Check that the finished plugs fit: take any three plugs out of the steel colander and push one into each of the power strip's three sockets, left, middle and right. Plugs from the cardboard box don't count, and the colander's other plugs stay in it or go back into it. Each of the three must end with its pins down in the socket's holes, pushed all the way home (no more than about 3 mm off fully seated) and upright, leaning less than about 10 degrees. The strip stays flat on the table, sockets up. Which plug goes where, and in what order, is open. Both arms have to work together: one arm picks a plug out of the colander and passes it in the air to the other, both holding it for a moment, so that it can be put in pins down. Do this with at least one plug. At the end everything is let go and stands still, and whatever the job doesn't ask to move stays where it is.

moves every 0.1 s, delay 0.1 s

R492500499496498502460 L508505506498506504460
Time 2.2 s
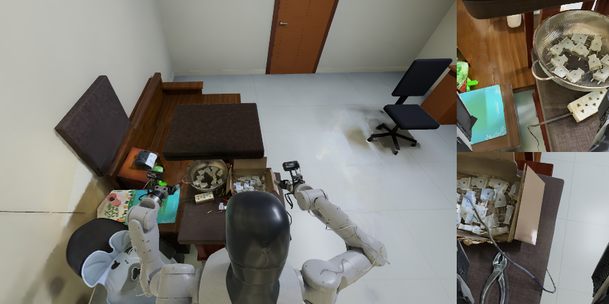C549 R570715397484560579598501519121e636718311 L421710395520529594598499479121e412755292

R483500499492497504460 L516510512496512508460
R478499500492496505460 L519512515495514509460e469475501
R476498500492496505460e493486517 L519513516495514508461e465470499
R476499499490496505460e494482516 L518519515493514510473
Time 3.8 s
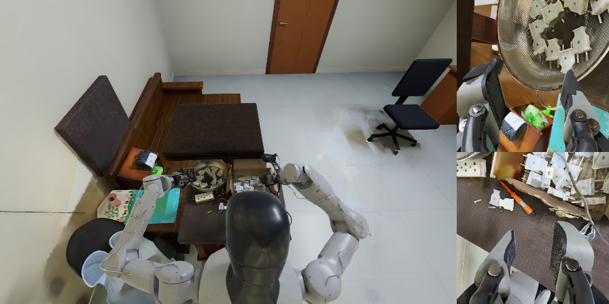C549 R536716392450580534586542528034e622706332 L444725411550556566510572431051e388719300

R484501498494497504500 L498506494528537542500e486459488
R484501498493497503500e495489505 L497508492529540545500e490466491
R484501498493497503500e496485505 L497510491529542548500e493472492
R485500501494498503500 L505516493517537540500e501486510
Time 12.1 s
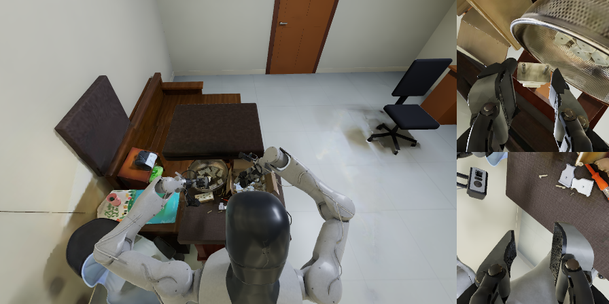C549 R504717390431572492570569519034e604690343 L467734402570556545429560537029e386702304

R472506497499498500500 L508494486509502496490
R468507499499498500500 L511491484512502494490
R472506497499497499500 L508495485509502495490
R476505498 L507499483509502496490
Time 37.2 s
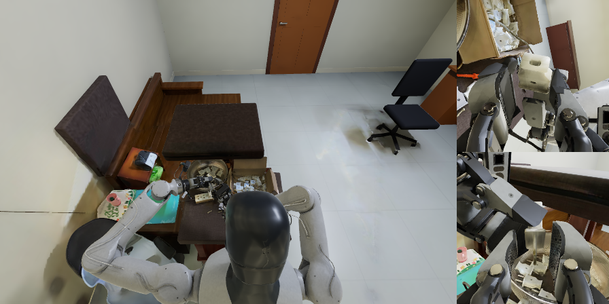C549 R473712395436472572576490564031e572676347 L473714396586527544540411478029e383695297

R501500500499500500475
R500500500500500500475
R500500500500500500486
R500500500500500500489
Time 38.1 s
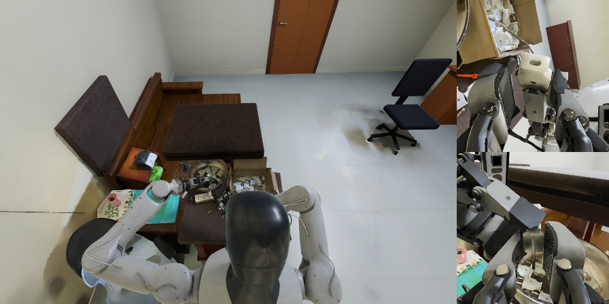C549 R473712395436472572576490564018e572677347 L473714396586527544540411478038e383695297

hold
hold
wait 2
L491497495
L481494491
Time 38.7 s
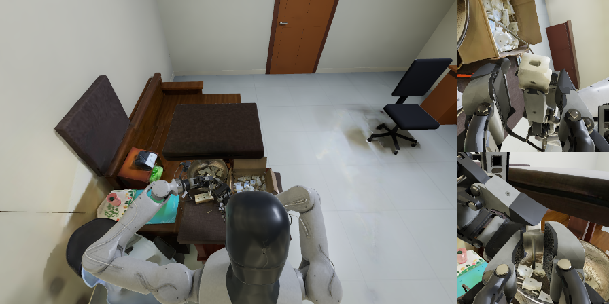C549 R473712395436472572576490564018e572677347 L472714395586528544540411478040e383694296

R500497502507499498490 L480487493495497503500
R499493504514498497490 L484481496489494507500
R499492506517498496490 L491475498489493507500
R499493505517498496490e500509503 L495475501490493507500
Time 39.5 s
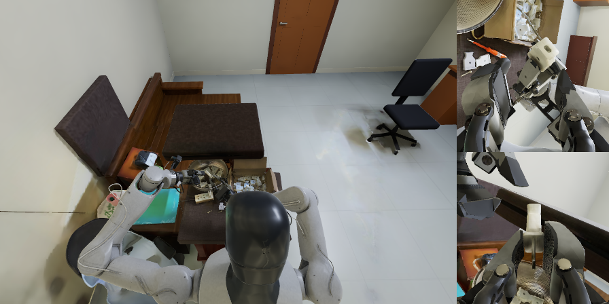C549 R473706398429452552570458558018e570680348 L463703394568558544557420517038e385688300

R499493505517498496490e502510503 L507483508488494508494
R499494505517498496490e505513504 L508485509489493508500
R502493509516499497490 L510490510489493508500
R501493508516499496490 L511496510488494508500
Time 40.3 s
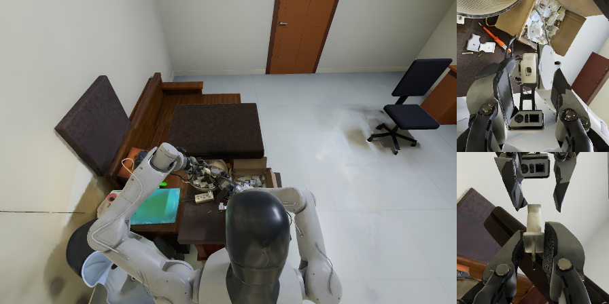C549 R472702400422444530563435543018e569684349 L468699400553577535563436544032e396668311

R502500503 L503506501
L504505501
L505505501
Re508507502 L505506501e505489499
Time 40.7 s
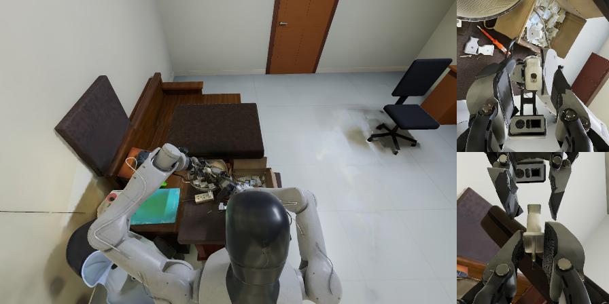C549 R472702401423444530563436543018e571686349 L468701402552577536564437544032e397665311

Re509508502 L505506500e506486497
R502499502 L501503499500500501474
L501501499500500501474
L501500499500500500485
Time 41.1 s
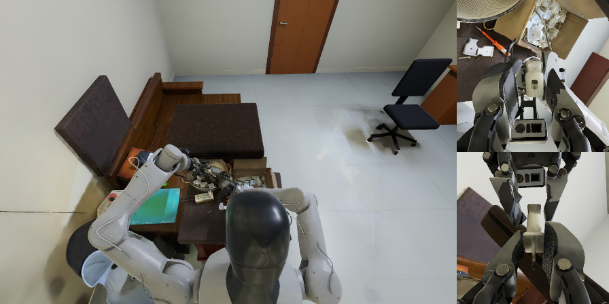C549 R472702401423444531564436543018e573687350 L469702402552577536564437544014e398663311

L501500499500500500492
L501500499500500500492
L501500499500500500492
hold
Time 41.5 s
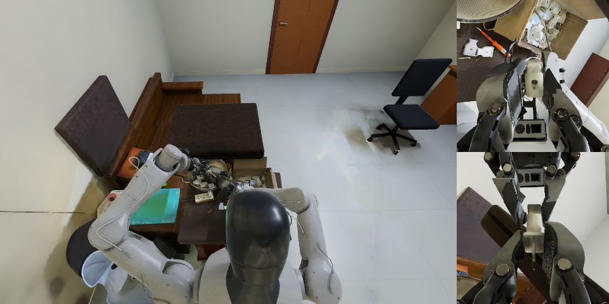C549 R472702401423444531564436543018e573687350 L469702402552577536564437544014e398663311

hold
hold
hold
R500500500500500500514
R500500500500500500514
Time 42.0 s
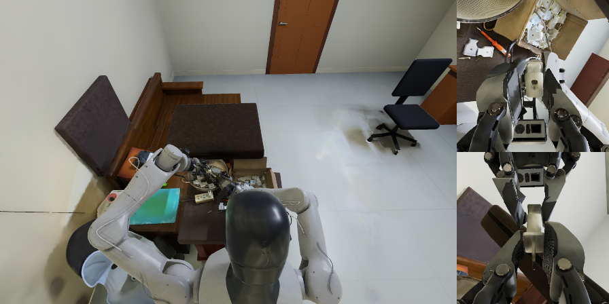C549 R472702401423444530564436543020e573687350 L469702402552577536564437544014e398663310

R500500500500500500511
hold
hold
hold
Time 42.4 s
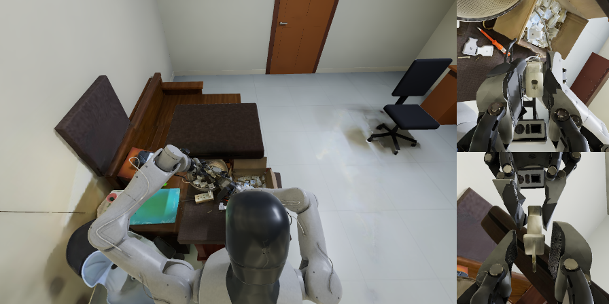C549 R472702401423444530564436543031e574688350 L470702401552577536564437544014e398663310

hold
R512509496
R523517491
R526520492
R529514492496500501500e532511499 L497510494502501506490e503490493
R533509491494500502500e540510496 L494521488504502511490e501488488
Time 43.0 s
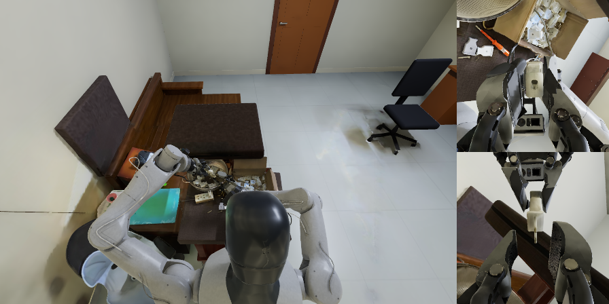C549 R481708396422444530563436545031e581689350 L469704401550578537566438543014e398662310

R531505495494501502500 L495521487502502511490
R529502495490499503500 L494524489503502512490
R531500493485497504500 L493529490505502514490
R532498494483497505500e542502486 L494534487504503516490
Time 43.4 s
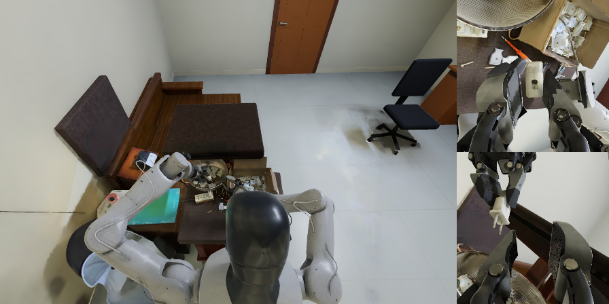C549 R493710393424446537564447555031e594691347 L466714397536584541578449537014e399659307

R530498495483497505500e542504484 L494535487504503517490e506489496
R528497496483498506500 L494534484505503516490e507486495
R524497496483498505500 L493533481504503516490
R514497497490499503500 L496521487502502510490
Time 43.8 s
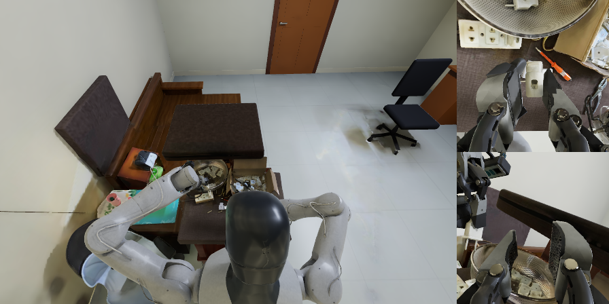C549 R503710391425452546564467570031e607690342 L463727392517587546589466531014e400656305

R512498498490499503500 L497521487502503510490
R513500498486498504500 L493526485503503513490e510487499
R511498498491499503500e516502490 L497521486501502509490e513483498
R508498499492499503500e514503491 L496518492502502509490
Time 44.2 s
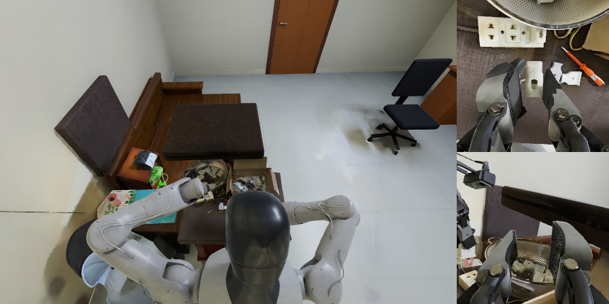C549 R507710390426456551564480575031e613689338 L462735387507587548594478527014e403653306

R507498499489498504500 L495519495503502510490
R507499499490498503500 L497522492501502510490e520487509
R505497500495499502500 L499514494500501506490e521483504
R503498501495499502500 L497510498501500506490
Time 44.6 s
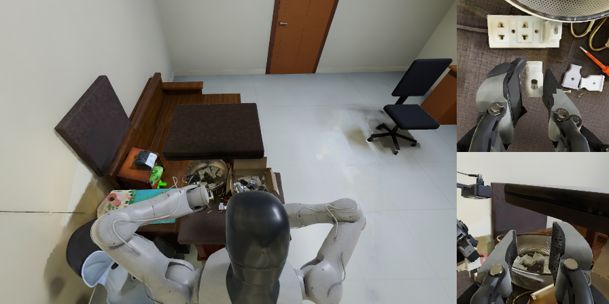C549 R509710389426460555562493578031e617690335 L461742385498586551596488524014e410648309

R501499500494499502500 L497510501502500506490
R502498500496499502500 L499513499501501505490e523488507
R502498500497499501500 L500510499501501504490e526485504
R502498501496500501500 L496507500501500506490
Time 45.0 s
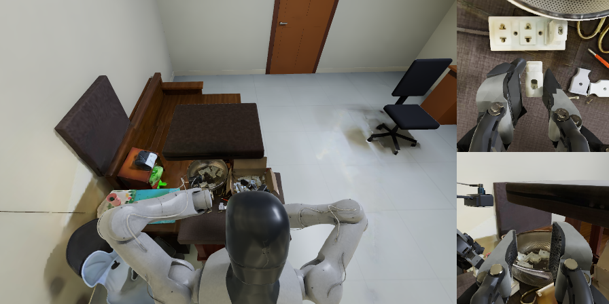C549 R509710390426463556561500580031e619689334 L461745386492584554597494523014e416645311

R501498500496500501500 L498507500501500505490
R501498499497499501500 L499508499500500504490
R501498500497499501500 L500508499500501503490e520492504
R501498501 L500505499e520490500
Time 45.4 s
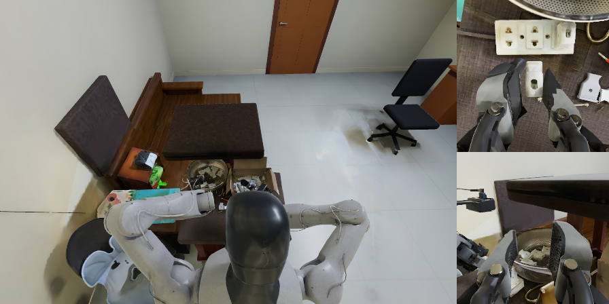C549 R510710389426465558560505580031e620689333 L461748386489583555597499522014e422642313

R501498500 L497501499
hold
hold
hold
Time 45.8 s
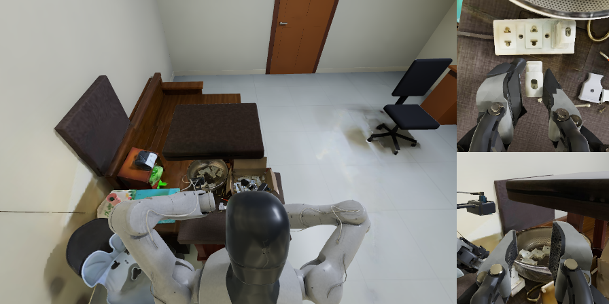C549 R510710389426465558560505580031e620689333 L460748386487583555597500522014e426640313

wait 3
L499500503
L499500505
L499500506
L499501506e509497502
L498501507e511497502
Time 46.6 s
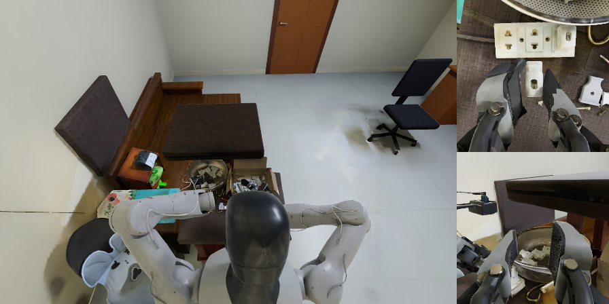C549 R510710389426465558560505580031e620689333 L460748388488583555598500522014e427640313

L497500507499499501490
L498499507
L499500507
L499501506
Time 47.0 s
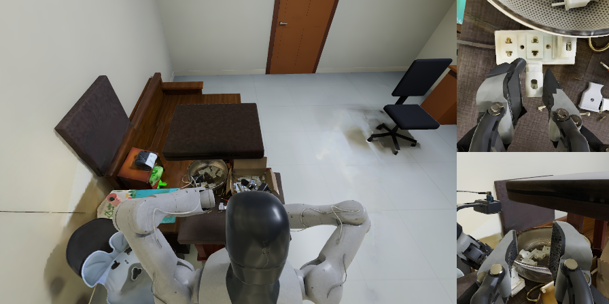C549 R510710389426465558560505580031e620689333 L459748391487583554597501523014e429639314

L499501506
L499501506
L499501506
L498501506499500499490
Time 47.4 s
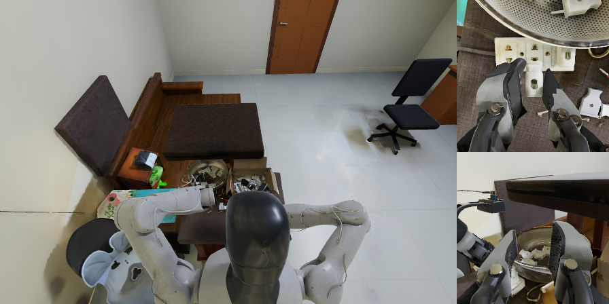C549 R510710389426465558560505580031e620689333 L459748393487583554597501523014e430640315

L498500507
L498500507
L499501506
L499502506
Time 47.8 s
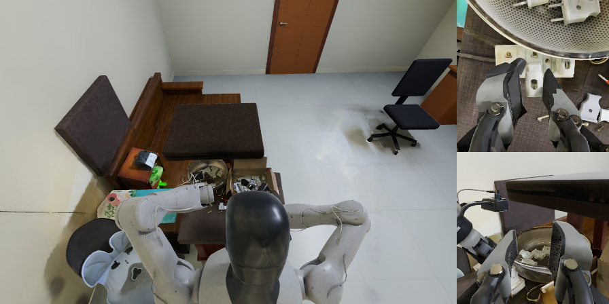C549 R510710389426465558560505580031e620689333 L458748395487584553597500523014e430641316

L499501506
L499503506
L499505505
L499505503
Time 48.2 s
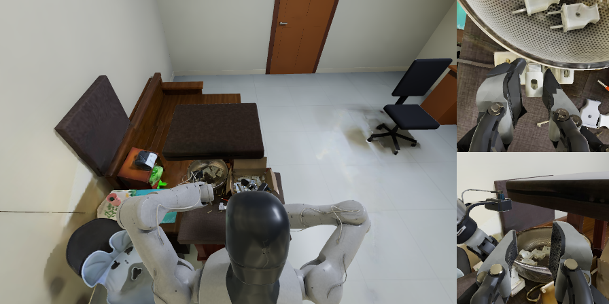C549 R510710389426465558560505580031e620689333 L458749397487584553597500523014e430641317

L499504502
L499504502
L499506501
L500507501
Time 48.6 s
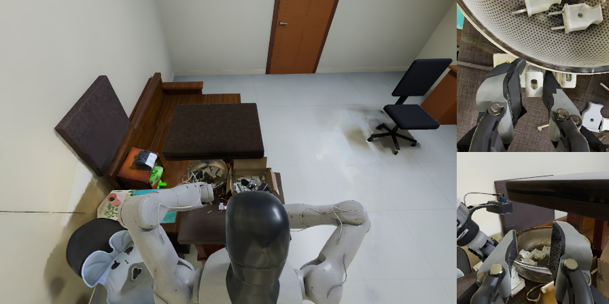C549 R510710389426465558560505580031e620689333 L458751398487584554597500523014e430642319

L500506501
L500506501499500500490
L500506501
L500506501
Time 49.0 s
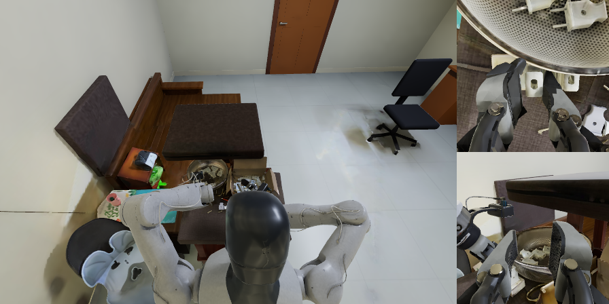C549 R510710389426465558560505580031e620689333 L458753398487584553597500523014e431643320

L500507501
L500507501
L500505500
L500504500
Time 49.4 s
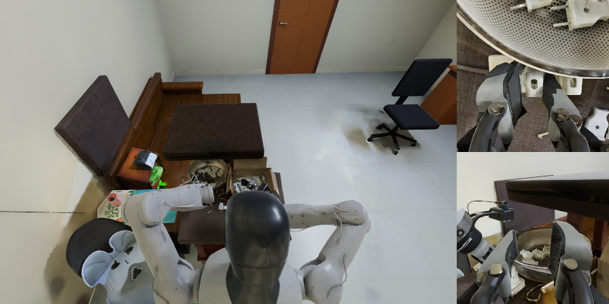C549 R510710389426465558560505580031e620689333 L458755398487584553597500523014e431644322

L500505500499500500490
L500505500
L499505501
L499503501
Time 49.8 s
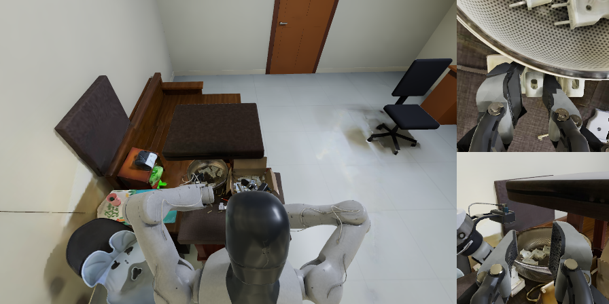C549 R510710389426465558560505580031e620689333 L458756398487584552597500523014e431645322

L500502500
L500502500
L500502500
L500502499
L500502499
L500502499
L500502499
L500500500
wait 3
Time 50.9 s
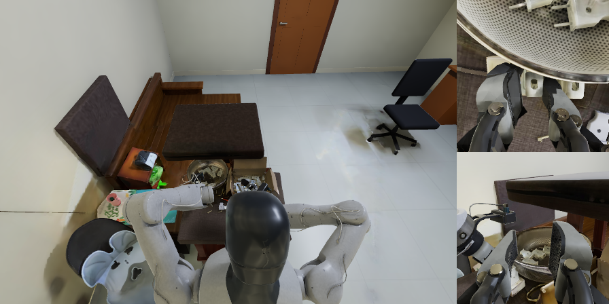C549 R510710389426465558560505580031e620689333 L458756398487584552597500523014e431645323

hold
L500500500500500500514
L500500500500500500509
L500500500500500500506
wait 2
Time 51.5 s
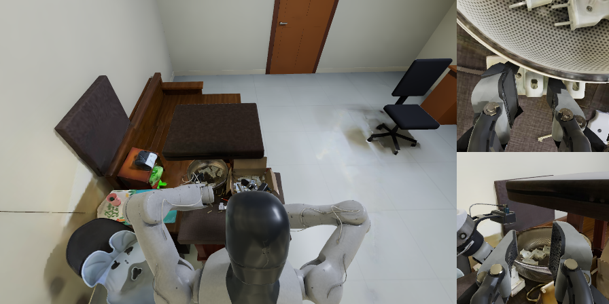C549 R510710389426465558560505580031e620689333 L458757398487584552597501523023e431644322

hold
L501494496
L502488491
L503478490
L504472492
R501500500499501502500 L503474496500507503520
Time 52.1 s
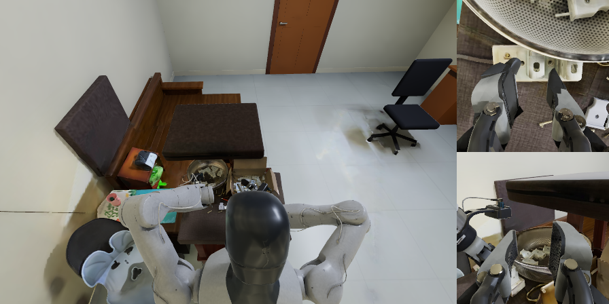C549 R510710389426465558560505580031e620689333 L458749394487585552597501523023e431641317

R502501500499501503500 L502480497498514506520
R503503500498501503500 L499483498497516508512
R503503500498501503500 L497484500497516508500
R504502500498502503500 L496485504497516508500e502494491
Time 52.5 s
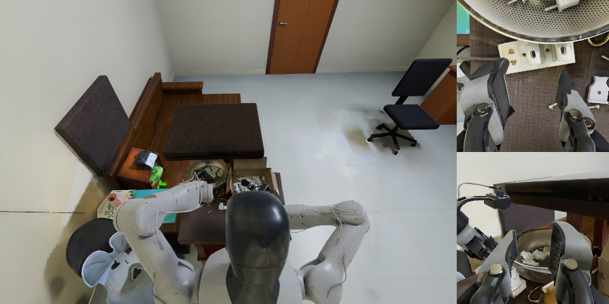C549 R511710389428463559561509579031e620690333 L459743393490586550599511499042e432637311

R504502500498502503500 L494486506497515509500e502496494
R504502499498501503500 L494489509496515509500
R504503500497501503500 L493491512496515509500
R504503500497502504500 L492493515496514509500
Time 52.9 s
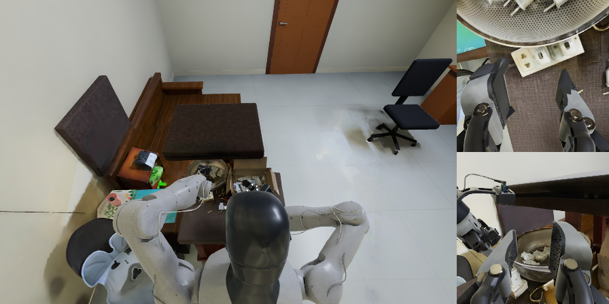C549 R512711389431463562562514578031e621692333 L457738396491588547594523475042e434635310

R504502500498502504500 L492495516496514509500
R503503500498501503500 L493496515495515509500
R504503500497502503500 L495496515495515509500
R504502500497502504500 L497496514495515509500
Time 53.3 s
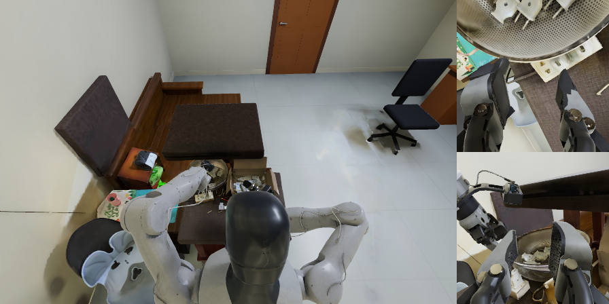C549 R514712389434462564563519576031e621694333 L455736402489590543582532452042e438636313

R503502499498501504500 L499496512495515509500e503506511
R503503500498501503500 L501497510495515509500e502506510
R504503500498502503500 L505498509495515507500
R504502500498502503500 L506500508495515508500
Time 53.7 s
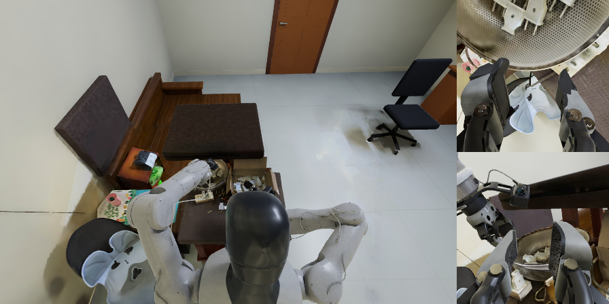C549 R515712389437460566563524574031e621696333 L455735406487592538564537433042e441638318

R504503500497501503500 L506502508495515509500
R504503500497501504500 L507508509494515509500
R504503500498502504500 L506513510493515509500
R504503499498502503500 L505521512492514510500
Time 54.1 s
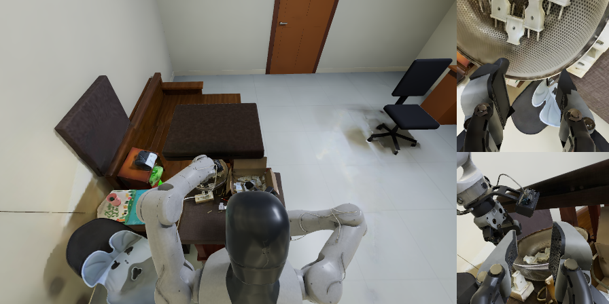C549 R517713389440459569563529572031e621698333 L457738410483593533542537417042e445642323

R503503499497502503500 L505527514492513510500e511525528
R502502500498501502500e503509497 L504518509495507506500e504517518
R502502500499501502500e504510497 L503517507496505503500
R504502501 L502516509496506504500
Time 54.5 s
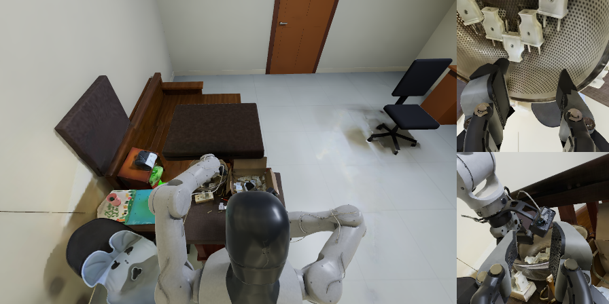C549 R517714389442459571563533571031e622700333 L458745414477593528527534410042e449649331

R503502500499501502500 L502519508496505505500
R502501500 L501515507497504504500
R502501500499501501500 L500512506497504503500
L499508504498502502500
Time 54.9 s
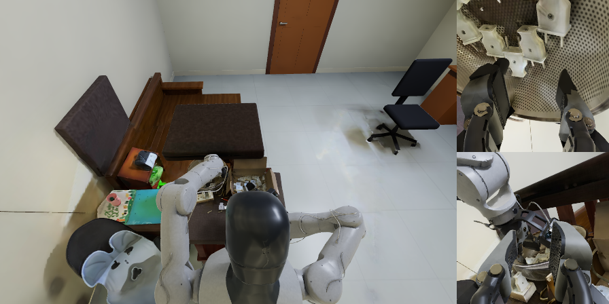C549 R518714389443459571563534570031e622702332 L459752417473593525518530406042e452655336

L500506504499497499500
L500505504500494498500
Re502506498 L499505504500494498500
Re503507497 L499504503499496499500
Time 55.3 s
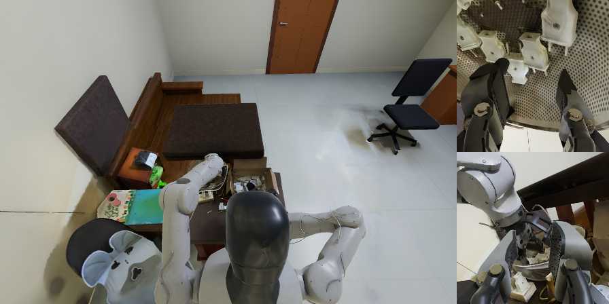C549 R518714389444459572563534569031e622702332 L459754418474594523524529408042e453658338

L499503504499495498500
L499504504500493496500
L498504504500493496500e491508505
L498502502500496498500e492506503
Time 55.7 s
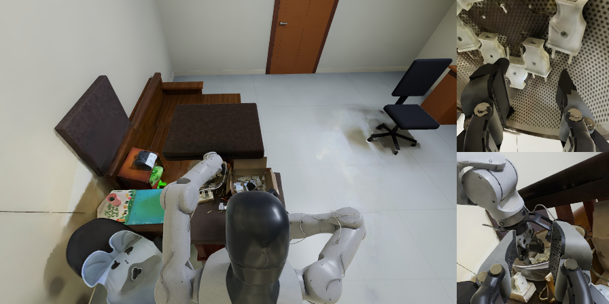C549 R518714389444459572563535569031e623703332 L458755420475595520533528410042e452660340

L502501501
hold
hold
hold
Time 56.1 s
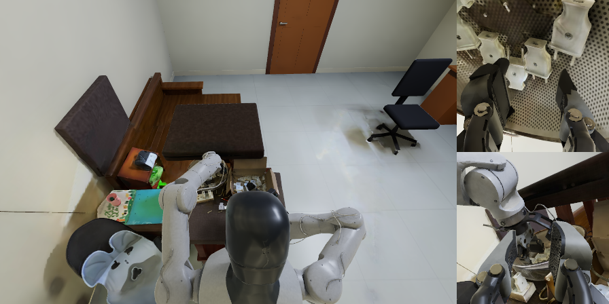C549 R518714389444459572563535569031e623703332 L458755420476595520535527410042e450661340

L501502501500501497491
L501505502500501494491
L500506501499501493494
L501507500499501493500
L501507501500501493500
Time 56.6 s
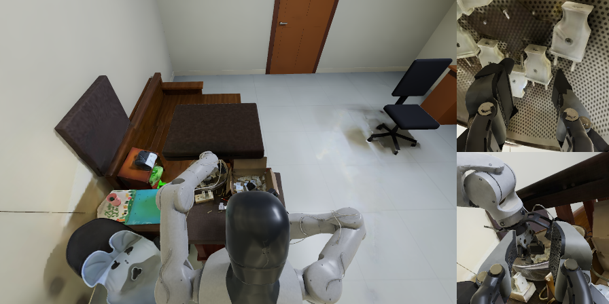C549 R518714389444459572563535569031e623703332 L459757421485597520536524410034e447662340

L501506501500501493500
L501507500499501493500
L501507500500501493500
L500506501500501493500
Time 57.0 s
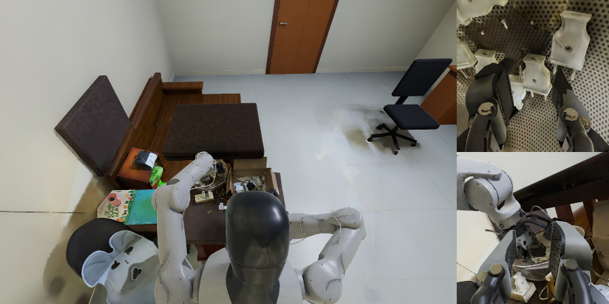C549 R518714389444459572563535569031e623703332 L459760422495598521536521409033e443663341

L501506500499501493500
L501507501500501493500
L501506502500501493500e485508501
L500506500500500495500e488508501
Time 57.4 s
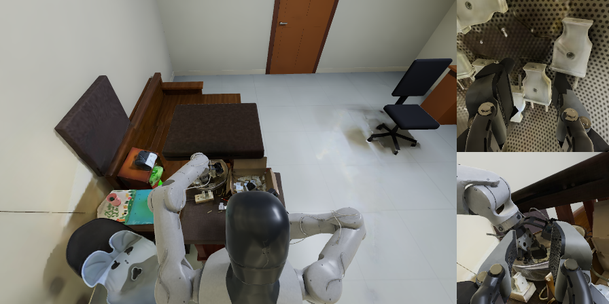C549 R518714389444459572563535569031e623703332 L459762422505598520536517408033e439665341

L501507501500500497500
L502506500
L501505500
L501503500
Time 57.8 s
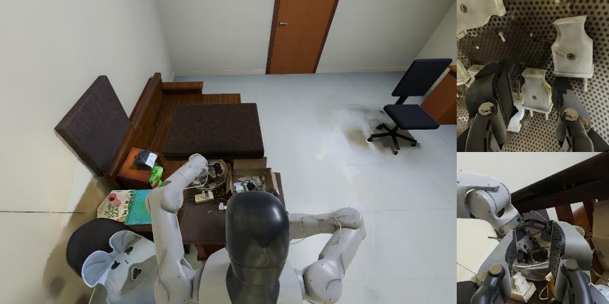C549 R518714389444459572563535569031e623703332 L460764423508598521537516409033e436667341

L500502500500500499474
L500502499499500499474
L500501499499500500481
L500501499500500500481
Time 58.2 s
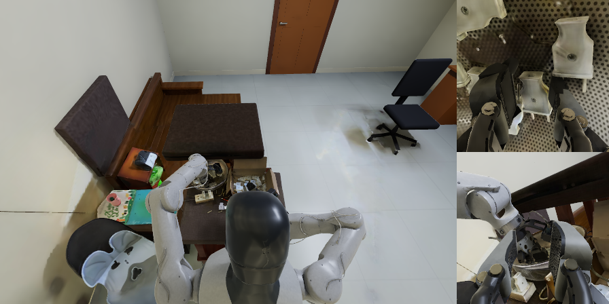C549 R518714389444459572563535569031e623703332 L460764423508598520537516409027e436668341

L500501499500500500481
hold
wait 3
L499495498499499506490
L499489496499498512490
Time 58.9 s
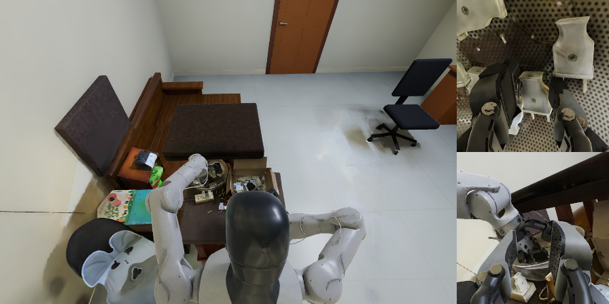C549 R518714389444459572563535569031e623703332 L459764422505598519537516409027e438667341

L499484498501499515490
L499481499501499514490
L499482498501499514490
L499481499501498514490
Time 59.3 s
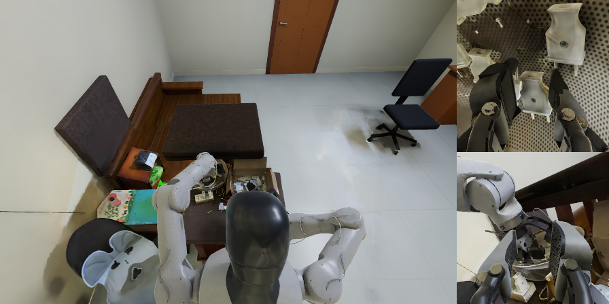C549 R518714389444459572563535569031e623703332 L458759420484597519535523409027e445663341

L501486498501503511490
L502491498502509508490e501492496
L500491495502511506490e494489493
L503489494501511503490
